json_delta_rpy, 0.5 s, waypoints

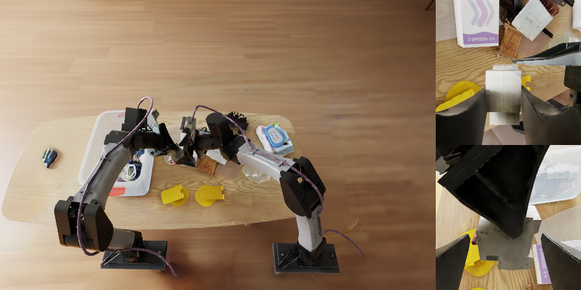R 318 159 192, 0 96 -27, 99 -4 -13, 81. L 331 189 192, 49 -45 -75, 6 -83 55, 35. Camera -129 11 961, 53 1 -85, 2 -100 0

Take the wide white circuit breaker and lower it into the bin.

{"right": {"position": {"x": -16.8, "y": -62.9, "z": 5.1}, "rotation": {"roll": -0.4, "pitch": 0.0, "yaw": 0.4}, "grip": 0.94}, "left": {"position": {"x": 30.2, "y": 56.6, "z": 75.5}, "rotation": {"roll": 6.2, "pitch": -3.2, "yaw": -2.6}, "grip": 0.00}}
